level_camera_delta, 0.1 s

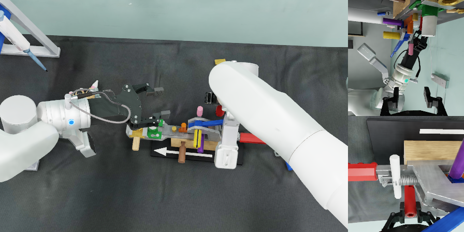R 113 880 476, -1 92 38, -100 -3 5, 20. L -31 741 397, 95 20 24, -26 5 96, 46. Camera 955, 0 89 45, 100 0 0

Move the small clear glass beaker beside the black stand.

R526470497501500513487 L493501505490488491501
